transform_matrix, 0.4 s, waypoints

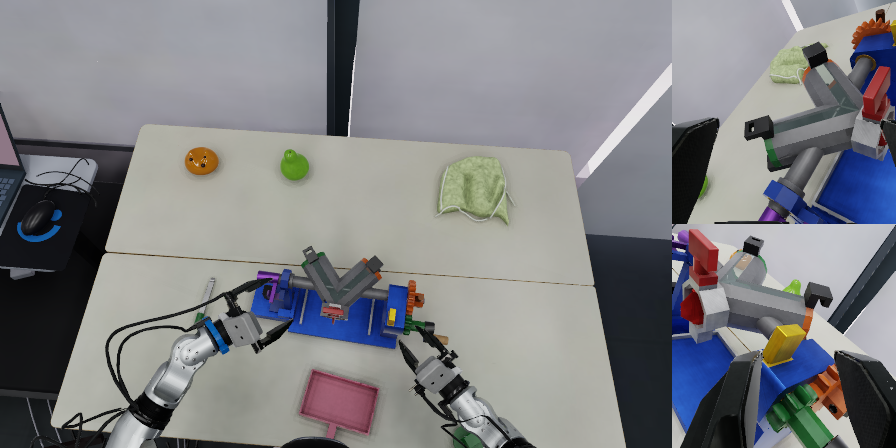R 288 -145 203, 78 62 -9, 59 -68 43, 37. L 323 102 258, 61 -77 -16, -72 -47 -51, 81. Camera 39 -18 1109, 47 3 -88, 6 -100 0
right matrix: -0.206 0.595 0.777 0.288 0.392 -0.678 0.623 -0.145 0.897 0.432 -0.094 0.203; gripper: 0.037
left matrix: -0.320 -0.723 0.612 0.323 -0.427 -0.466 -0.775 0.102 0.846 -0.509 -0.160 0.258; gripper: 0.081

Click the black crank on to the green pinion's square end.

right matrix: -0.271 0.768 0.580 0.283 0.680 -0.274 0.680 -0.194 0.681 0.579 -0.448 0.162; gripper: 0.038
left matrix: -0.322 -0.719 0.615 0.323 -0.430 -0.468 -0.772 0.103 0.843 -0.513 -0.159 0.259; gripper: 0.082
